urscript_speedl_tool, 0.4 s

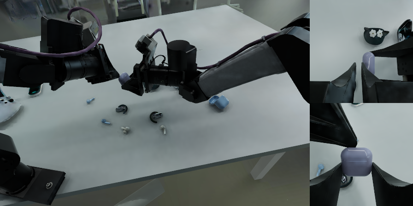R -125 327 441, -96 0 29, 29 7 95, 46. L -159 295 444, 34 46 82, 93 -28 -23, 8. Camera 427, -7 70 71, 99 10 0

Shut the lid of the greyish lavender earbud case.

speedl(in_tool([0.003, 0.004, -0.002, 0.00, 0.00, 0.00]), a=5) # right
rq_move(180) # right
speedl(in_tool([0.011, -0.005, -0.003, 0.02, 0.02, 0.00]), a=5) # left
rq_move(228) # left
